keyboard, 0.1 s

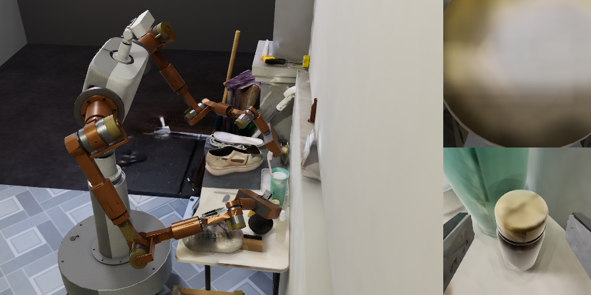R 199 1221 1394, 57 53 62, 73 0 -68, 50. L 283 1254 1765, 53 85 1, 2 -1 -100, 34. Camera 1300, 0 56 83, 100 0 0

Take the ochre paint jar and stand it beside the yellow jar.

R> d1 f1 w1 x1 L> f1 x34
